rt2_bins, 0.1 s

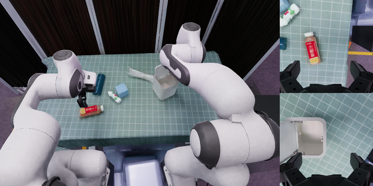R 463 -241 307, 1 1 -100, -91 -42 -1, 85. L 328 251 299, -2 0 -100, -100 -1 2, 85. Camera -108 -16 1101, 50 -2 -87, -4 -100 0

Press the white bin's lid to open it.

0 128 128 128 128 128 128 1 128 128 128 128 128 128 0
